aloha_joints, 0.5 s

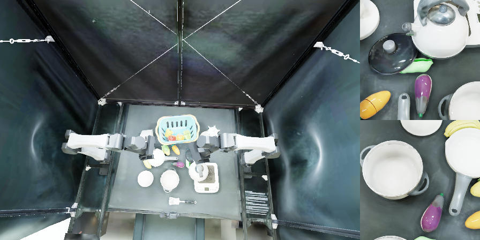R joints -3 82 90 -59 -12 -16, -22 -123 252, -20 61 -76, 94 33 2, 56. L joints 1 73 76 -45 1 0, -11 123 242, -3 -73 -68, -100 4 1, 47. Camera -268 -30 1331, 39 1 -92, 2 -100 0
[0.009, 1.282, 1.333, -0.794, 0.018, 0.001, 0.63, -0.049, 1.428, 1.564, -1.029, -0.203, -0.279, 0.76]

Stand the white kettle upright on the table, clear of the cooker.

[0.009, 1.282, 1.333, -0.794, 0.018, 0.001, 0.64, -0.026, 1.621, 1.734, -1.327, -0.264, -0.694, 0.75]
